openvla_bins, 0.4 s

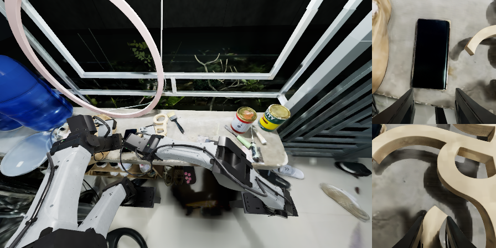R -168 103 622, -19 -3 98, 93 -31 17, 25. L -327 85 561, -5 9 100, 99 -16 6, 45. Camera 619, -3 -57 -82

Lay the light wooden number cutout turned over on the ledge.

126 140 144 128 124 125 0 128 128 128 128 128 128 120
